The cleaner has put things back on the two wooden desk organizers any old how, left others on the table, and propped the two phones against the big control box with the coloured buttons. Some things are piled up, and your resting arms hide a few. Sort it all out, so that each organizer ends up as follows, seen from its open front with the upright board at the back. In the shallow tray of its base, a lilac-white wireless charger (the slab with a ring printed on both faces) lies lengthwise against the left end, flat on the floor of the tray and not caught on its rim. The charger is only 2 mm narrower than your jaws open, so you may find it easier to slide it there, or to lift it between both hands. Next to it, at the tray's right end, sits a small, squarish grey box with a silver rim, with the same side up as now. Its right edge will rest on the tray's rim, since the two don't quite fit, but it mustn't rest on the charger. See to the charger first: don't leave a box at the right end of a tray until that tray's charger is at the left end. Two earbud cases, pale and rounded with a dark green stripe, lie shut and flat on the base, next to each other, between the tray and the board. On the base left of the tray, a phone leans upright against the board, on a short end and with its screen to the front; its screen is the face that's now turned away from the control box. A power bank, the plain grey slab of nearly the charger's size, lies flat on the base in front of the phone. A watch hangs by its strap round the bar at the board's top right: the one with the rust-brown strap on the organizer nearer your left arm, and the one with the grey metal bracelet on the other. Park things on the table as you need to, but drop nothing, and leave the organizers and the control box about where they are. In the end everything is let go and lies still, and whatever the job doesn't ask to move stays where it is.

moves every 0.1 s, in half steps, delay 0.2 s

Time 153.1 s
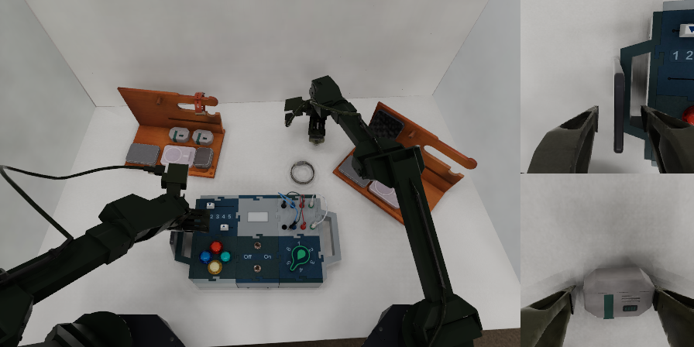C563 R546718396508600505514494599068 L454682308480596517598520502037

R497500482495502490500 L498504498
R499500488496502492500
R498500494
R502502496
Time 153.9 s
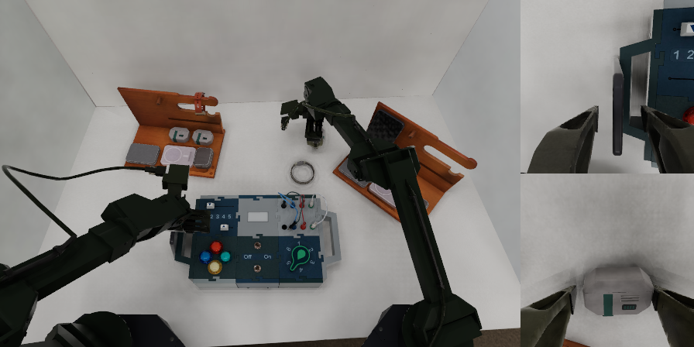C563 R546717393515599501514497599068 L454683308479596516598521502037

R498502498500500500488 L498500502500500500477
R500502498498500500489 L500500500500500500492
R502502498498500500489 L500500502500500500492
L500500500500500500492
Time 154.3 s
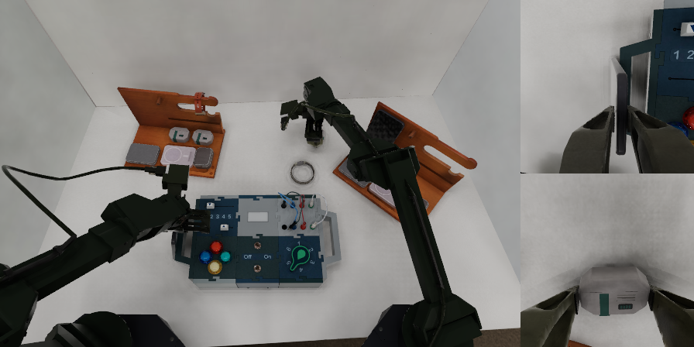C563 R546717393515599502514496599061 L454683308480597516598520502009

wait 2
R500486504502500502490 L500490502
R498472508 L502480504502500498492
R506454494504494502490 L493462522506488496492
R511436483504488502490 L487446541508478492492
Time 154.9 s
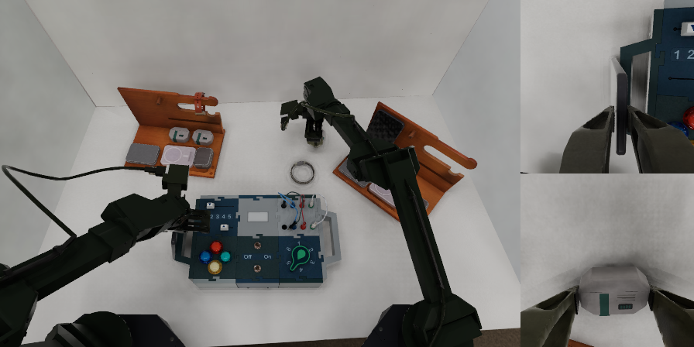C563 R546717392515599501514497599061 L454683308479597516598521502009

R524430465506480502490 L480450561511472491492
R535436452506478502490 L476462569511470491492
R539446452506478502490 L476472567510472493492
R547456449504480502490 L476482567508472494492
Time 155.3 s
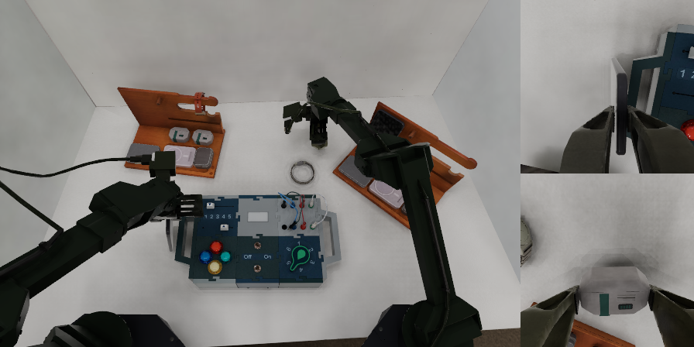C563 R547712386514599501506498600061 L451677313480597515597517516009

R551460445504478500490 L474484569508470492492
R551464449504480500490 L474484565508470492492
R553466449504480500490 L474484567508470492492
R557472445502478500490 L474484571508468492492
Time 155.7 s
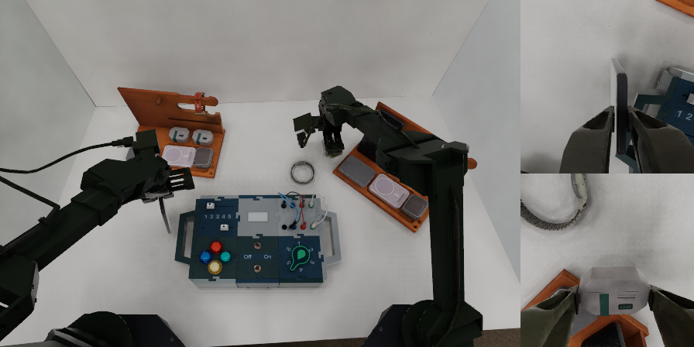C563 R554707376513599503492498600060 L445675324481597516593513533009

R559476447502480500490 L476484569508470492492
R563478450502480500490 L474482569510470495492
R567480448502478500490 L472480570510470495492
R563482452502480500490 L474482567508472494492
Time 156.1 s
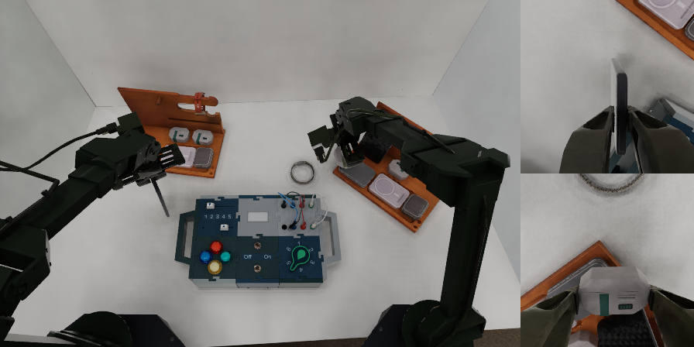C563 R562703367512599505478498598060 L440674334482597515586508550009

R567486452502480500490 L472480568508470492492
R569490450502480500490 L472480570510468493492
R567492454502482500490 L472480568510470495492
R571492456502482500490 L472478570510470495492
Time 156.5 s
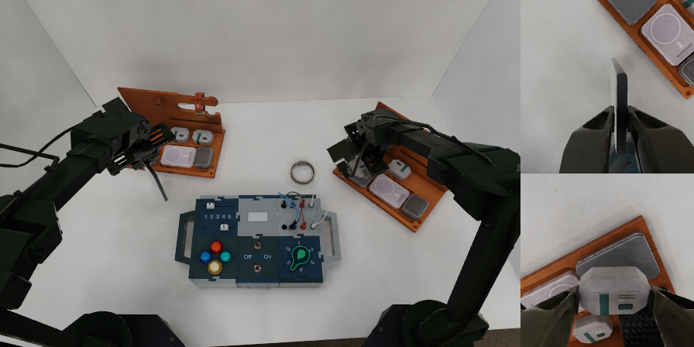C563 R572701358510599507464497593060 L435674344482597514575504566009

R575496456500478500490 L472478572510470493492
R573496460500480500490 L472478568510472495492
R577500461500482500490 L470476568510470495492
R578500465500480500490 L470474572510468495492
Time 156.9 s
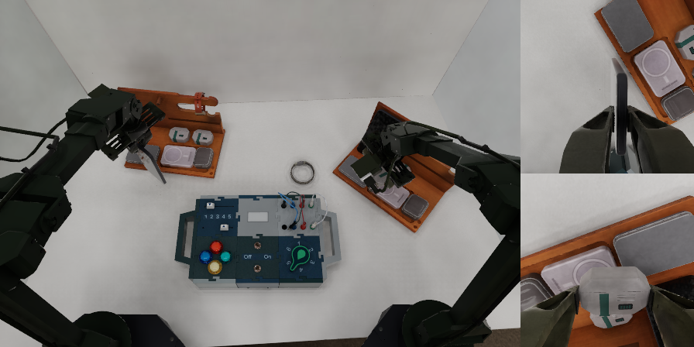C563 R584700351509599509451497587060 L430673355483598514562499579009

R574502466500482498490 L472474568510470495492
R580506475500482498490 L470472570510470495492
R581508483500480500490 L470472572510470495492
R579510487498482500490 L470472568510472495492
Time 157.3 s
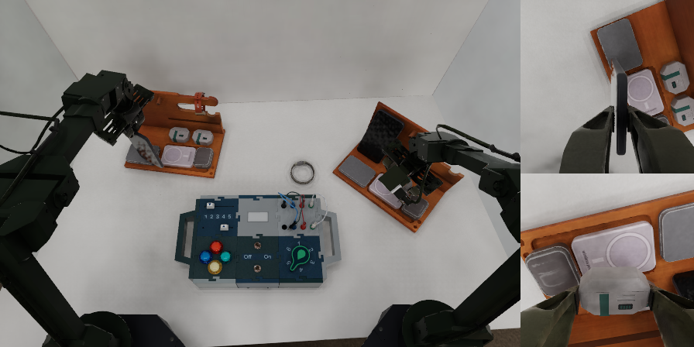C563 R596700347508599510440496580060 L425672365484598513546495589009

R578518501498484500490 L468474568510470495492
R569526514498482498490 L470474566510470495492
R563528520500484500490 L472474562510472495492
R543522513498490500490 L479472545508482496492
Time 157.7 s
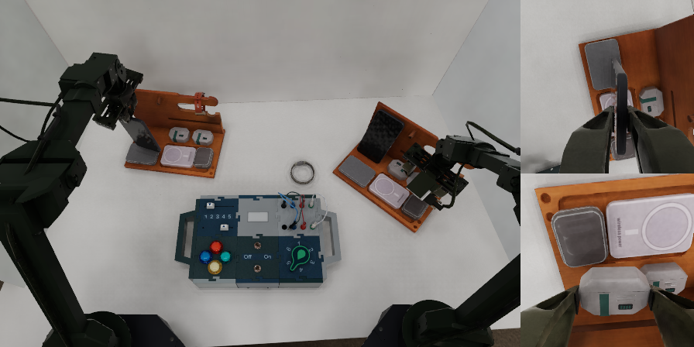C563 R609701346506599512430496571060 L420672376485598513528492596009

R528528506498496500490 L484484535508486498492
R518532503498496500490 L488492529510488499492
R512534503 L492496530510488499492
R512528501 L492490526510490501492
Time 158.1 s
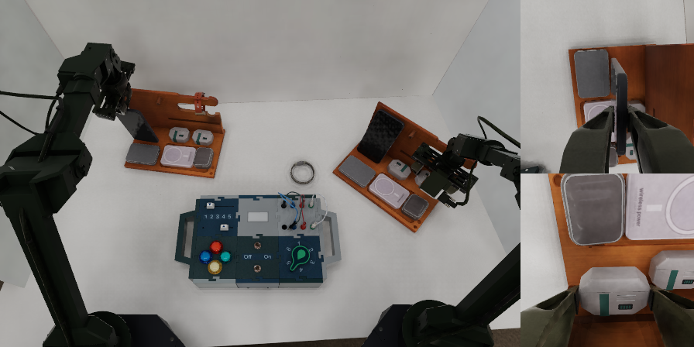C563 R616705349505599512425496566060 L416673382485598512516491598009

R510524499 L495488520508494500492
R510522497 L495484516508498500492
R508524494 L495484514508500500492
R510522497 L495486514508500500492
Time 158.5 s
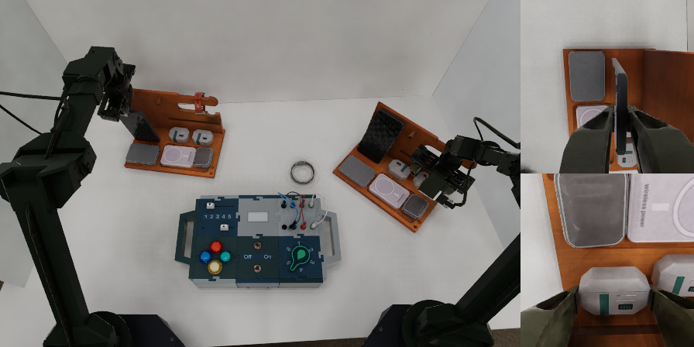C563 R616708350505599512424496565060 L416677384486598512512490599009

R510522495 L497490512508500502492
R510518495 L500486508506500502492
R508512494 L500482506
R508510494 L500482504
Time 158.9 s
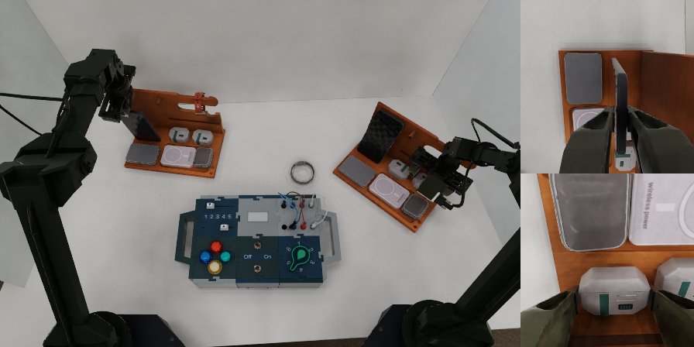C563 R616711351505599512424496565060 L415679385486598513512488599009

R506508494 L502480504
R506508494 L502478506
R506508494 L500480504
R506506494 L502480504
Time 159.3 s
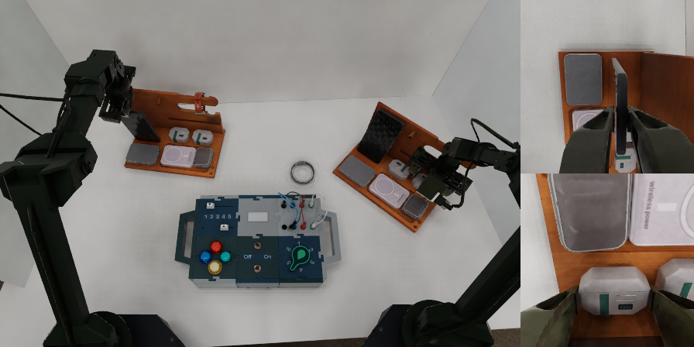C563 R616711351505599512424496565060 L415679385485598513511488599009

R504504494 L504480504
R502502498 L502480504
L502482504
L502486504
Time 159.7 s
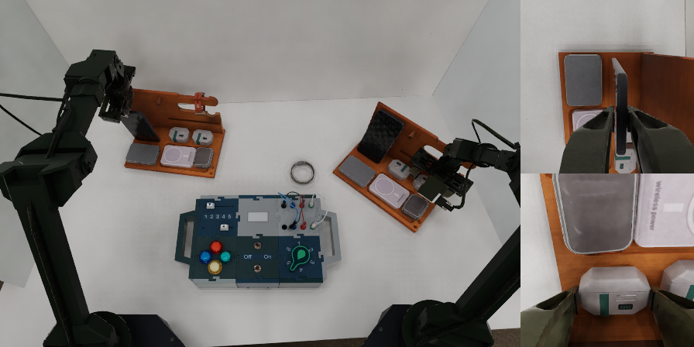C563 R617712350505599512425496565060 L415679385485598513511488599009

L502492504
L502496502
L502496504
L502498502
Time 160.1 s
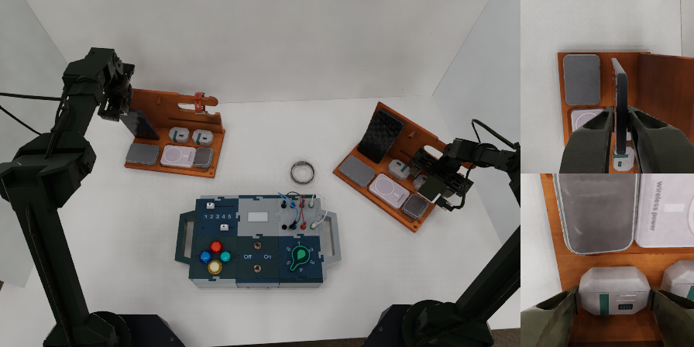C563 R617712350505599512424496565060 L415677386485598515512487598009

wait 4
R496500500 L502502504502500498492
R492502502 L502504506
R490504501 L502506508
R488506499 L500510506
R490506499 L500518504
R492506500498500498490 L500522504
R494504498 L500522502
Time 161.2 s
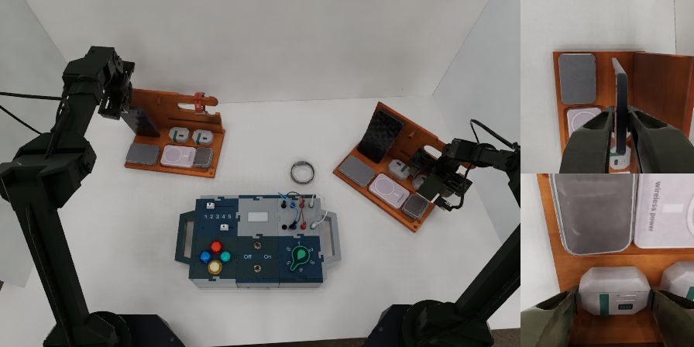C563 R617712350505599512424496565060 L415676387485597517512485598009

R492502500 L500522498
R494500500 L500524498
R492502500 L500524496
R494500500500500502514 L500524496496500498514
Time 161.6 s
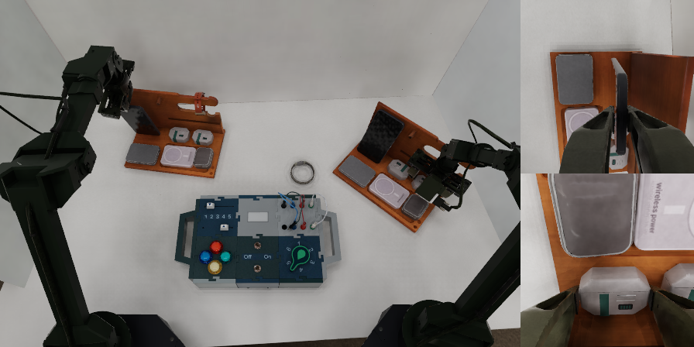C563 R617713350506599511424497565060 L415676388485597518512484598009

R498500500500500500509 L500518498498500498506
R500500498500500500507 L498512498
L498510496
L496508494
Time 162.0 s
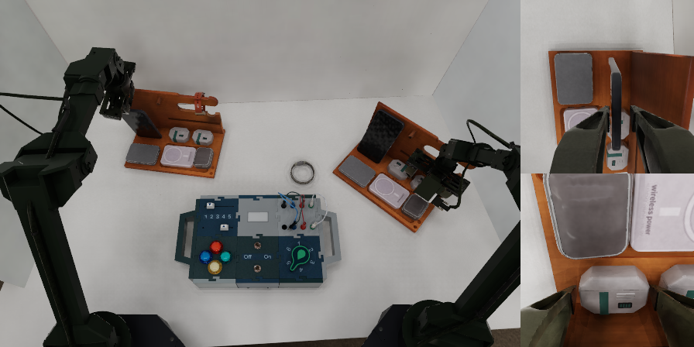C563 R616713350506599511424497565067 L416678388486597518512484598016

L496508494
L496506496
L498504504
L497504512
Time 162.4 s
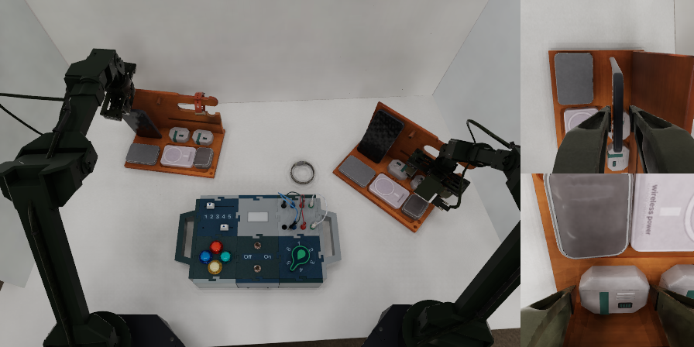C563 R616713350506599511424497565068 L416679388486598517512484598015

L499496522
L500492526
L502492526
L502492526
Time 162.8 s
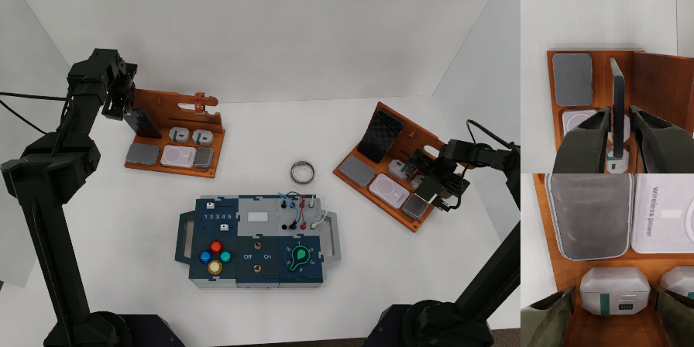C563 R616713350506599511424497565068 L416680389486598516511486598015

L504490526
L506490528
L508488529
L510490527
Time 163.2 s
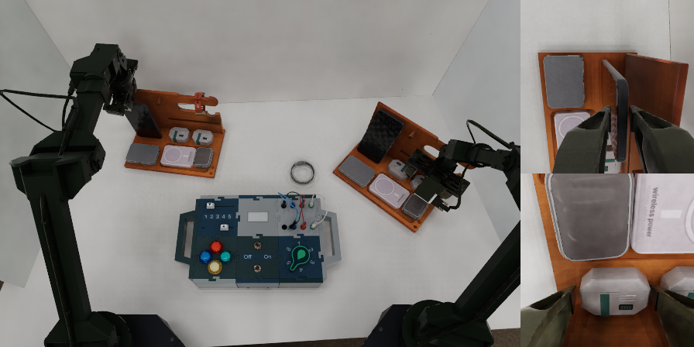C563 R616713350506599511424497565068 L415680393486598516511486598015

R502486506 L511476521504502500500
R502476508504500498500 L509464517506502502500
R503458510 L507466514506502502500
R502448508 L509472511
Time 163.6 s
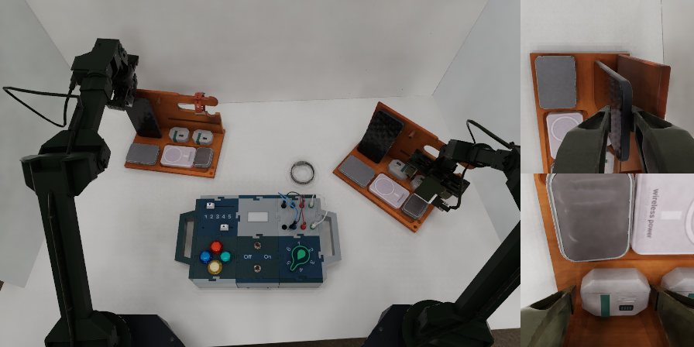C563 R616713350506599511424497565068 L415679396486598516510486598015

R482446497500504506500 L507474510
R463446490497508514500 L507474510
R439464484493510520500 L509474513
R421484481491510523500 L509476511
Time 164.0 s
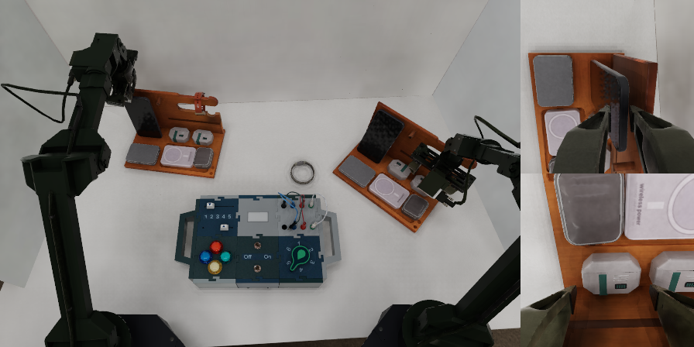C563 R615705350505599512426496567068 L416676397486598517510485598015

R411496479490512525500 L507474510
R439498486493508518500 L508478508
R440498492493510516500 L508476506
R430500492491512519500 L508472502
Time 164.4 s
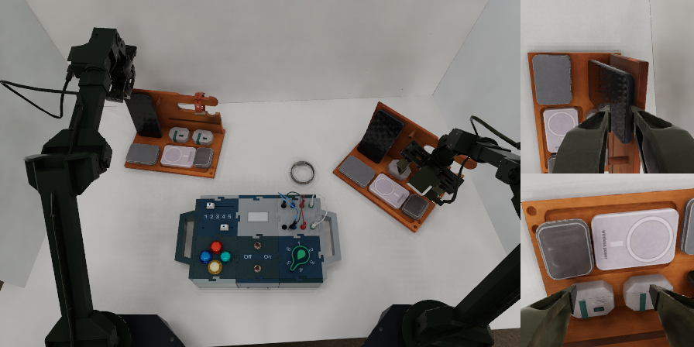C563 R603702347492599507430490571068 L416674398485597517510485598015

R415502489489512523500 L508466500
R438504490491508517500 L508468502
R436506492491510517487 L506466492
R428508494487512519487 L507464482
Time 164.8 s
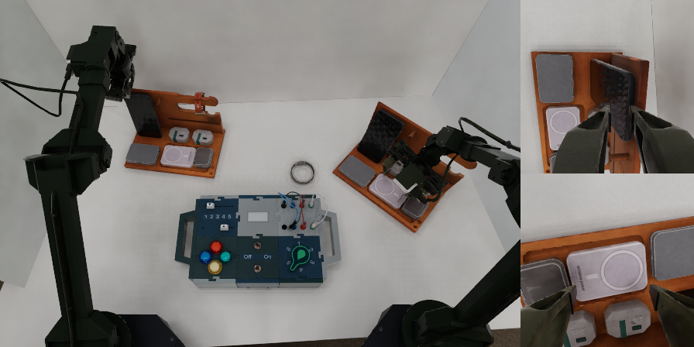C563 R591702346482598503436485575068 L416673397485598516510486598015

R412508493485514523493 L508456472506502500500
R436506496489508515500 L507456482506502500500
R438504504489508517485 L505460480506502500500
R429502510487512519484 L504466474
